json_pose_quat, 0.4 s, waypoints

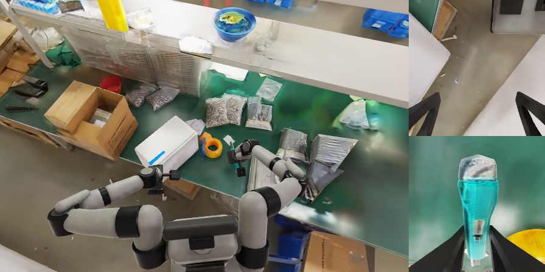R 464 -202 45, 24 3 -97, -9 100 1, 28. L 304 194 179, 1 3 -100, -100 -3 -1, 89. Camera -118 -14 1281, 52 -2 -86, -8 -100 -2
{"right": {"position": [0.464, -0.202, 0.045], "rotation": [0.122, -0.047, 0.991, 0.009], "gripper": 0.028}, "left": {"position": [0.304, 0.194, 0.179], "rotation": [0.013, -0.719, 0.695, 0.006], "gripper": 0.089}}

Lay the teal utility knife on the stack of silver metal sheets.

{"right": {"position": [0.460, -0.214, 0.078], "rotation": [0.124, -0.050, 0.991, 0.001], "gripper": 0.000}, "left": {"position": [0.305, 0.192, 0.180]}}
